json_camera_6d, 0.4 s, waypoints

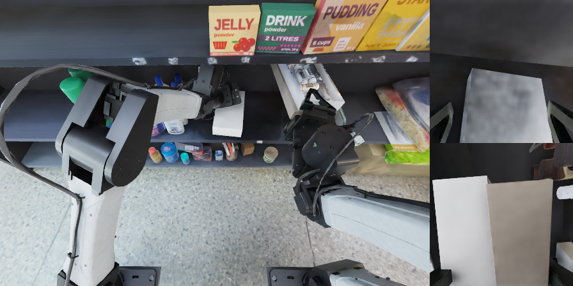R 224 -99 458, 23 -84 49, -8 49 87, 60. L 34 -167 674, 37 -28 89, 90 -12 -41, 98. Camera 541, 0 -53 -85
{"right": {"position": [0.224, -0.099, 0.458], "rotation": [0.971, 0.237, -0.039, -0.084, 0.488, 0.869], "gripper": 0.060}, "left": {"position": [0.034, -0.167, 0.674], "rotation": [-0.224, -0.952, -0.209, 0.903, -0.123, -0.411], "gripper": 0.098}}

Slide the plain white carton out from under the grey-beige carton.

{"right": {"position": [0.224, -0.099, 0.458], "rotation": [0.971, 0.237, -0.039, -0.084, 0.488, 0.869], "gripper": 0.057}, "left": {"position": [0.075, -0.133, 0.666], "rotation": [-0.109, -0.984, -0.138, 0.879, -0.030, -0.476], "gripper": 0.098}}
